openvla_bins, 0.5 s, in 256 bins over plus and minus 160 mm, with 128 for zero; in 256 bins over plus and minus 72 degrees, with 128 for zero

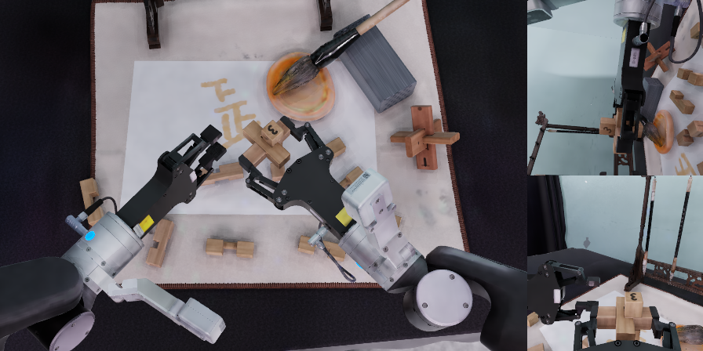R 8 -33 767, -70 -67 23, 71 -68 20, 61. L -63 -34 768, 66 -69 28, 8 44 90, 31. Camera 860, -2 -31 -95

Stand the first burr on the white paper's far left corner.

128 128 128 128 128 128 70 114 104 117 76 154 104 115
